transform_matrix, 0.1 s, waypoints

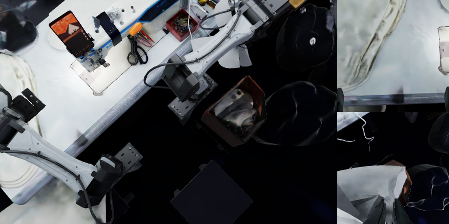R 3 -422 231, 12 -27 -96, -51 -84 18, 8. L 284 253 308, 47 -1 -88, -2 -100 0, 98. Camera -117 42 1075, 13 -12 -98, -70 -72 0
right matrix: 0.852 -0.511 0.118 0.003 -0.467 -0.842 -0.271 -0.422 0.238 0.176 -0.955 0.231; gripper: 0.008
left matrix: 0.881 -0.023 0.473 0.284 -0.022 -1.000 -0.007 0.253 0.473 -0.004 -0.881 0.308; gripper: 0.098

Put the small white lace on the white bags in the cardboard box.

right matrix: 0.725 -0.677 0.125 -0.026 -0.634 -0.728 -0.262 -0.422 0.268 0.111 -0.957 0.203; gripper: 0.000
